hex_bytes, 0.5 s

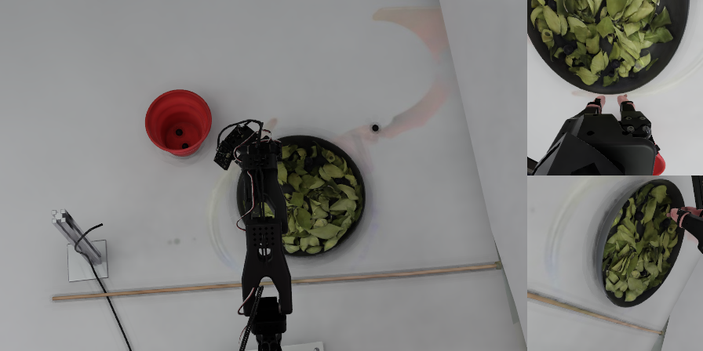R -13 1263 470, -2 97 24, -70 16 -70, 16. Camera 1358, 0 94 34, 100 0 0

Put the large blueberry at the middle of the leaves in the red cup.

8FA81B9087988CD736DA5
